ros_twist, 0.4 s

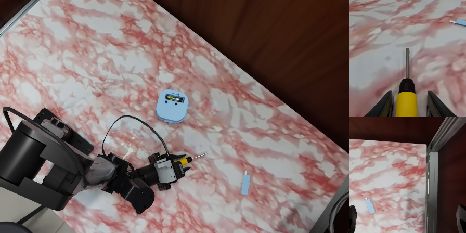R 274 -351 316, 51 0 -86, 2 -100 2, 98. L 160 -25 12, 77 -49 -40, -54 -84 0, 35. Camera 150 0 757, 14 10 -99, 61 -79 0

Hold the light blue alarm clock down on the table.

right_twist: {linear: {x: 0.000, y: 0.000, z: 0.000}, angular: {x: 0.00, y: 0.00, z: 0.00}}
right_gripper: {position: 0.098}
left_twist: {linear: {x: 0.003, y: 0.001, z: -0.001}, angular: {x: 0.00, y: 0.01, z: -0.01}}
left_gripper: {position: 0.000}
